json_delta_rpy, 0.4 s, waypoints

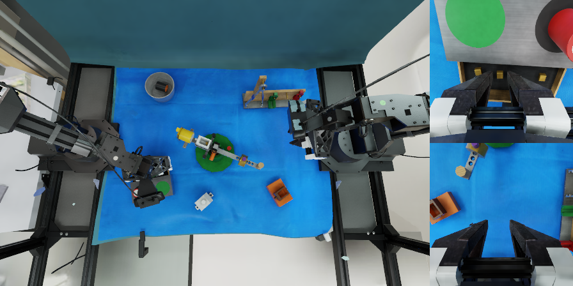R -13 -211 202, -1 34 -94, 100 5 0, 28. L -94 229 25, 0 0 -100, -27 96 0, 19. Camera -167 21 772, 23 -2 -97, 0 -100 2

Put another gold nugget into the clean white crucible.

{"right": {"position": {"x": -0.1, "y": 0.1, "z": 0.2}}, "left": {"position": {"x": 0.0, "y": 0.1, "z": 0.0}, "rotation": {"roll": 0.0, "pitch": 0.0, "yaw": -0.5}, "grip": 0.00}}
